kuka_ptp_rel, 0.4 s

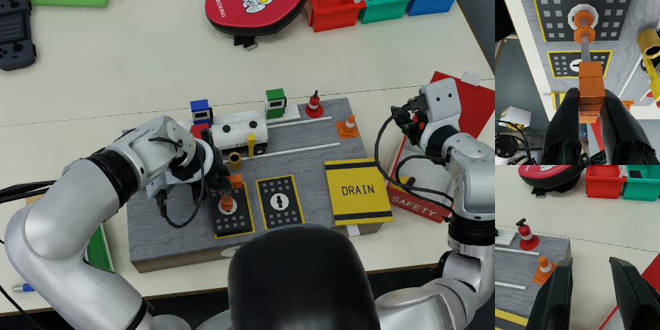R joints -21 -46 -25 -15 32 70 26, 363 -274 190, 89 18 -42, 20 -98 0, 28. L joints -130 57 -126 -9 96 -26 44, 267 43 188, 2 -45 -89, 100 4 0, 13. Camera -55 55 849, 46 -7 -88, -14 -99 0

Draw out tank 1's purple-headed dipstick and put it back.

R: GRIP(29.4)
L: PTP_REL {A1 -11.14, A2 9.20, A3 -2.68, A4 -6.46, A5 -10.91, A6 -14.55, A7 -7.47}
L: GRIP(0.0)
